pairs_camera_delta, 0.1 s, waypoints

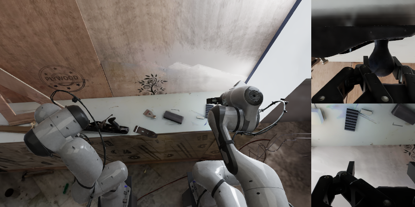R 331 -11 986, -4 4 100, -100 3 -4, 89. L -495 126 1304, 29 -29 91, -95 -20 24, 43. Camera 1229, -2 -52 -85

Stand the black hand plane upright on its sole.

L: position x=-5 y=+7 z=-4 rotation rx=+12.0 ry=+0.7 rz=-0.2 grip=-40
